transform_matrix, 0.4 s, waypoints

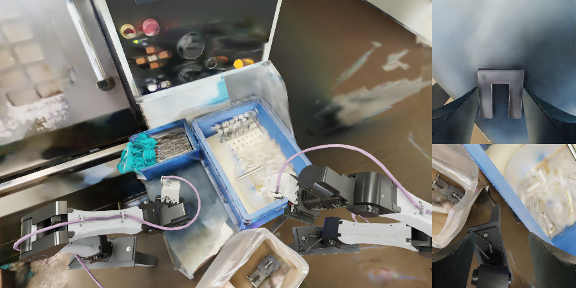R 68 -225 344, 16 50 -85, 97 -24 3, 62. L 110 160 117, 49 -9 -87, -17 -99 0, 50. Camera -96 4 1068, 46 -2 -89, -6 -100 0
right matrix: 0.191 0.969 0.156 0.068 0.831 -0.245 0.499 -0.225 0.522 0.034 -0.852 0.344; gripper: 0.062
left matrix: 0.855 -0.171 0.489 0.110 -0.148 -0.985 -0.087 0.160 0.497 0.002 -0.868 0.117; gripper: 0.050

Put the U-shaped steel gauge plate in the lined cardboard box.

right matrix: 0.245 0.954 0.174 0.083 0.795 -0.301 0.527 -0.228 0.555 0.009 -0.832 0.364; gripper: 0.063
left matrix: 0.857 -0.180 0.483 0.108 -0.164 -0.984 -0.077 0.163 0.489 -0.013 -0.872 0.115; gripper: 0.008
